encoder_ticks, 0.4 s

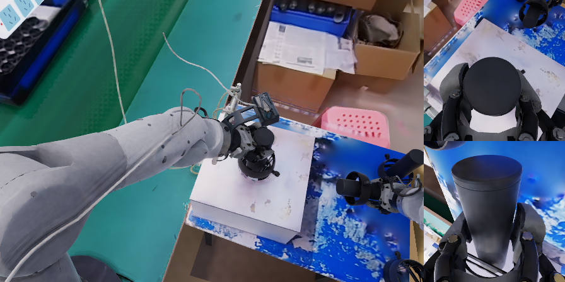R joints 10 -28 -21 -88 117 46 -19, 551 -313 82, 47 21 -86, -86 -11 -49, 53. L joints 117 80 -105 -108 -47 -25 13, 492 34 290, 48 -67 -56, -81 -59 1, 52. Camera 116 56 911, 48 15 -87, 30 -95 0
2164,1725,1804,1045,3381,2573,1836,53,3382,2955,859,815,1511,1761,2198,52

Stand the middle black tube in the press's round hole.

2233,1749,1815,891,3324,2560,1760,11,3260,2915,886,745,1447,1785,2136,12
